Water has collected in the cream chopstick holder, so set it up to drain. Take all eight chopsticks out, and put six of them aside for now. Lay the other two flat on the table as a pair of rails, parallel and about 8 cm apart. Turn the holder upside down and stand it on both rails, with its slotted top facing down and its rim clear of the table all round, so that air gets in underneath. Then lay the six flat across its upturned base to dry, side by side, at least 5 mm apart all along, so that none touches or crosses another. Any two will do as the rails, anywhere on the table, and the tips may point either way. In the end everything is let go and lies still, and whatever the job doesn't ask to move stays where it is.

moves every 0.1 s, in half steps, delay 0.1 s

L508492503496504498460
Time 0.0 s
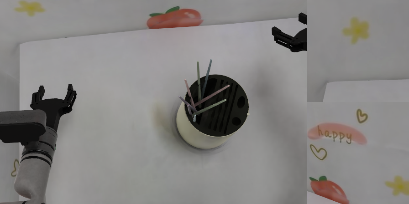C577 R573661332462557572588499548062e593650237 L442689302496556583600498506056e447653183

L517484508493508495460
L538462519485520490470
L557448525478530485489e386460595
L575428529478544485500e375434618
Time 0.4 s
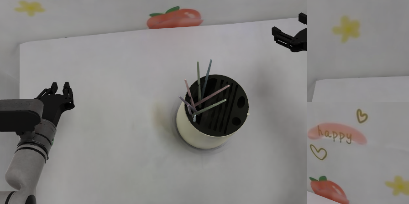C577 R573661332462557572588499548062e593650237 L451682306515565575599488491021e435647195

L580424522476550485500
L588426505484554484500
L594430491492558485500
L589448466502556484500
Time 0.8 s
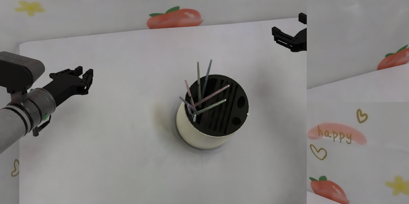C577 R573661332462557572588499548062e593650237 L467670306544569558589476460020e422638210

L586450454514556486500
L579472433520550486500
L573478426528546485500
L572486418530546484500
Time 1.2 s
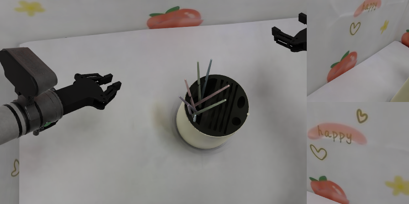C577 R573661332462557572588499548062e593650237 L484662294570556545564480426020e421637210

L570486418530544484500
L563488425526538485500
L556490434524534487500
L544492449519528490500
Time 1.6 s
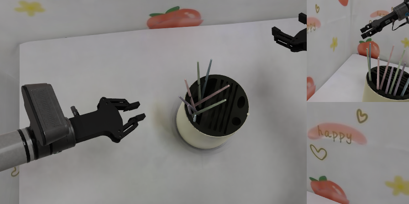C577 R573661332462557572588499548062e593650237 L496659279586540532538494408020e426643203

L537494458513522492500
L526496471509514495500
L517498480504510497500
L507498491
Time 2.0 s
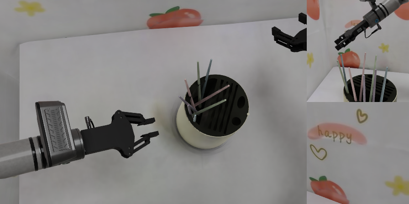C577 R573661332462557572588499548062e593650237 L502658273590535525526500404020e428645202

L504500497
hold
hold
L503502504501498494500
L507506511501498488500
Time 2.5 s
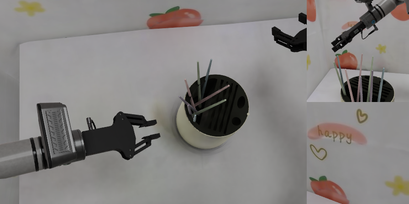C577 R573661332462557572588499548062e593650237 L502658273591533525526501403020e430646202

L511512524503494474500
L516514534506492465500
L519516541505490460500
L521514539503492460500
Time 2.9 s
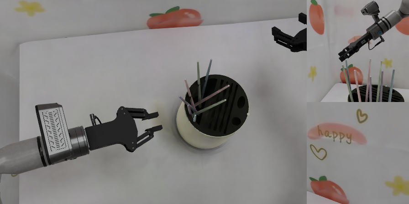C577 R573661332462557572588499548062e593650237 L504662280594513531531499405020e436649203

L526512533502494464500
L526508531504494468500
L541500527503496478500e522500535
L553494525502500486500e519498526
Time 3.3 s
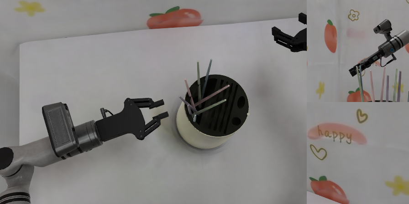C577 R573661332462557572588499548062e593650237 L510665286594492535534495406020e444651209

L545492524
L540494517
L527496509
L517498506
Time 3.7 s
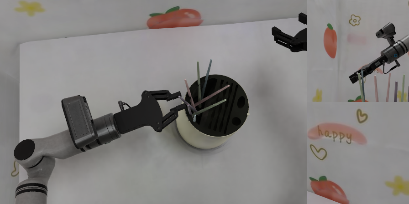C577 R573661332462557572588499548062e593650237 L517664290593489535534494406020e446651213

L510498503500500502480e488498497
L506500501500500502480e484496496
L493500505500498500490
L494502503
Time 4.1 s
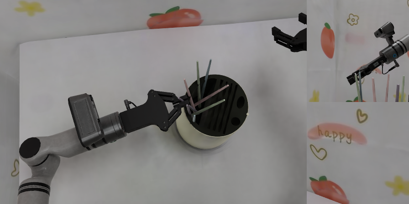C577 R573661332462557572588499548062e593650237 L519663290593489534534495406004e446651213

L496502502
hold
hold
hold
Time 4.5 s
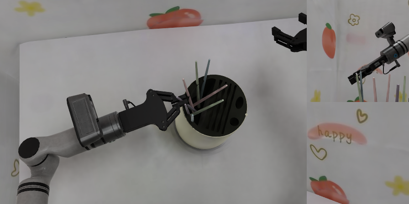C577 R573661332462557572588499548062e593650237 L518663290593490534534495406004e445651212

hold
L498488500
L494472499
L486436498
L482412498
L476388497502498502497e444484477
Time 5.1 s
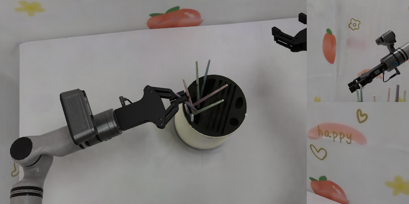C577 R573661332462557572588499548062e593650237 L516648290593490534534494406004e439649209

L472378497e435474486
L470384498
L476402499502500504497
L480428498503504508497
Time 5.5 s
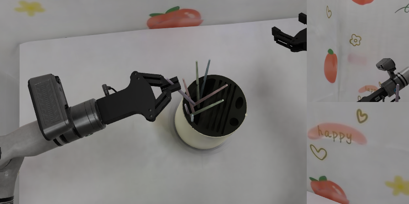C577 R573661332462557572588499548062e593650237 L511628289593491535535493406004e430645208

L478448497505504513497
L476504499503508525497
L472548499506514537497
L464588502506518547497
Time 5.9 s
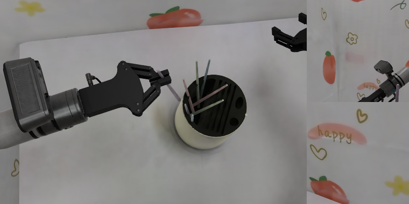C577 R573661332462557572588499548062e593650237 L505627290595505530530501405004e422636214

L462602499508520553497e480448552
L458610499505522557497
L458608501507522557497
L456608501507522557497
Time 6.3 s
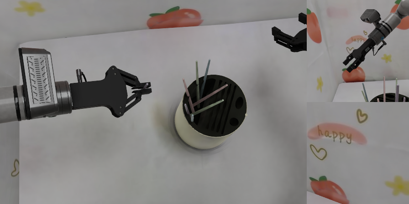C577 R573661332462557572588499548062e593650237 L496653290588545516510516402004e418625224

L454608498507522555497
L445604487507522555497
L438602478505520555497
L428598465507520557497
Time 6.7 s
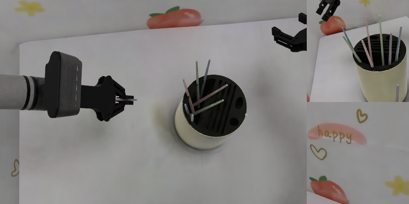C577 R573661332462557572588499548062e593650237 L484675287565576507488520403004e417619229

L423596456507522557497
L412590443508520553497e485504476
L405586434508518551497e480510463
L401584419506518551497
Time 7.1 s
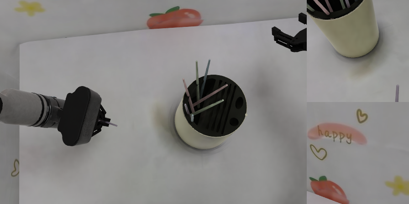C577 R573661332462557572588499548062e593650237 L466693275532595505467516407004e414618224

L401576421506518551497
L402572424506518549497
L404572424506518547497
L421572434505514539497
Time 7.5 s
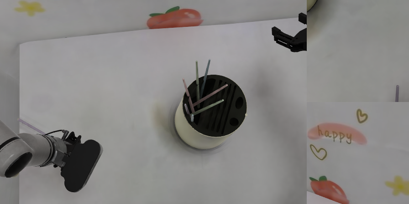C577 R573661332462557572588499548062e593650237 L448707261502600507452507412004e411620217

L436572446504510531497
L468566468502508518497
L488562480501504510497
L503544494
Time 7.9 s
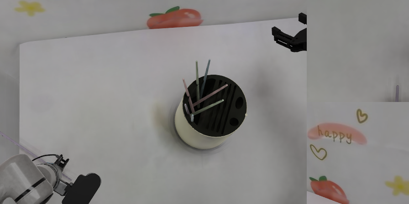C577 R573661332462557572588499548062e593650237 L438720253485598509447500415004e412625211

L507530495
L506514501
L506506497
L506502497
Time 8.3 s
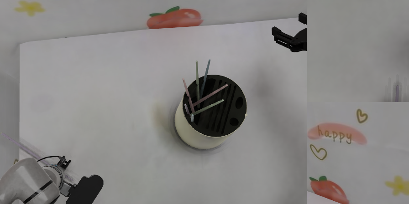C577 R573661332462557572588499548062e593650237 L438724253485598509447500415004e413628210

L506502497
L506502497
L506502497
L504502498
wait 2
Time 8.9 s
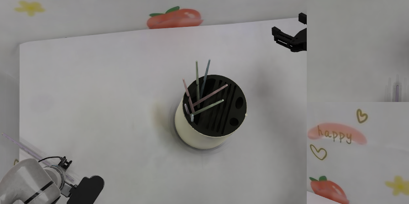C577 R573661332462557572588499548062e593650237 L438724253485598509447500415004e413628210

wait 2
L500502500
L500504500
L500506500
L500506500
L500504500
L500504500
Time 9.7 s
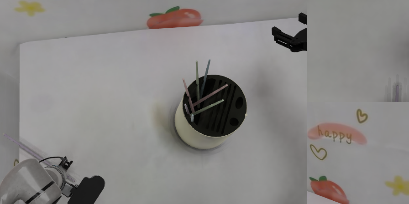C577 R573661332462557572588499548062e593650237 L438725253485598509447500415004e414629210

L500506500
L500506500
L500504500
L500504500
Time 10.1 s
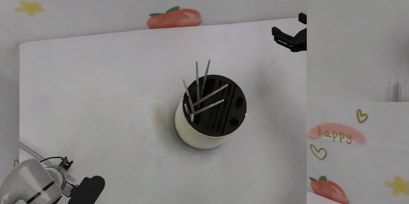C577 R573661332462557572588499548062e593650237 L438726252485598509447500415004e414629210

L500500500
hold
L500498500
L500496500
hold
L498494500
L496490500
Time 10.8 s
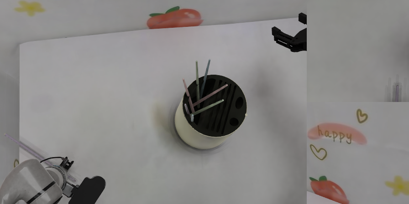C577 R573661332462557572588499548062e593650237 L439725252486599509447500415004e414629210

L496490500500500500517
L496494502500500500517
L496496502500500502513
hold
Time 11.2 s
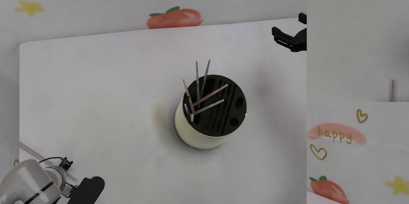C577 R573661332462557572588499548062e593650237 L438724252485599509447500415019e413628210

hold
hold
hold
L502486500
L502472500
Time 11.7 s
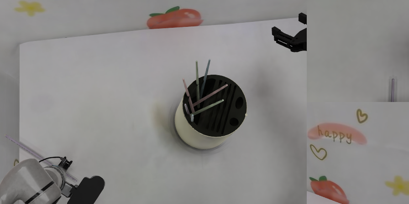C577 R573661332462557572588499548062e593650237 L439723252485599509447500415019e413627211

L519448508499496492500
L537428515498490486500
L577440531493484471500
L610462540491480459500
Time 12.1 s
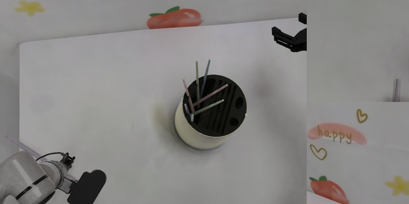C577 R573661332462557572588499548062e593650237 L448712256496600506453504412019e413625215

L631474546492476453500
L638478545490476450500
L628468542490474448500
L618456540492474447500
